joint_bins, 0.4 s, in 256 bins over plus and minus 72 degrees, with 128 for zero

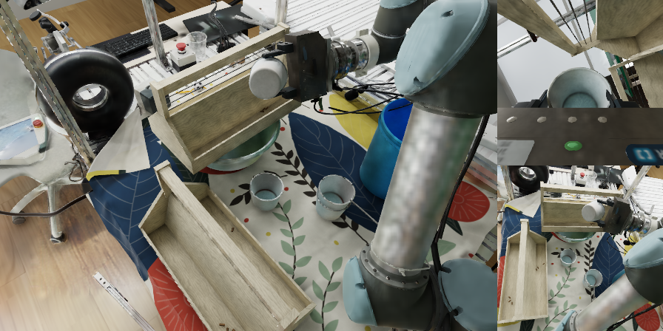R joints -46 -63 83 -16 -32 -68, 540 -5 283, 23 97 3, -40 13 -91, 79. Camera 130 399 705, 47 -40 -79, -63 -77 1

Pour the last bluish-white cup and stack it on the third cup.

130 115 144 100 124 103 86
